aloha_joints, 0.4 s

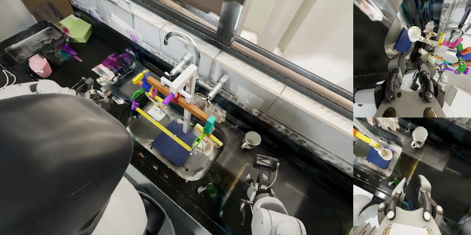R joints -44 6 55 -125 5 8 50, 417 -311 205, 58 28 -77, 43 -90 -1, 27. L joints 9 23 15 -118 -65 -4 -30, 327 371 131, 63 -55 -55, 43 -34 84, 26. Camera 149 -174 931, 35 28 -89, 62 -78 0
[0.165, 0.404, 0.260, -2.052, -1.129, -0.073, -0.526, 0.22, -0.773, 0.104, 0.966, -2.190, 0.079, 0.134, 0.871, 0.23]

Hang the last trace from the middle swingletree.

[0.176, 0.332, 0.140, -1.886, -1.098, 0.129, -0.700, 0.22, -0.773, 0.104, 0.966, -2.190, 0.079, 0.134, 0.871, 0.23]
